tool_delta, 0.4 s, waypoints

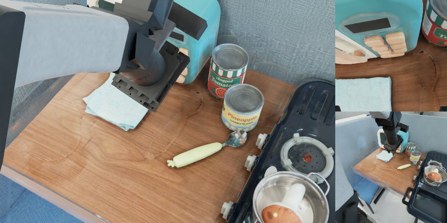R -38 533 424, 20 84 50, 81 15 -57, 33. Camera 588, 0 80 60, 100 0 0

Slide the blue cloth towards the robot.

R502492518506502496499
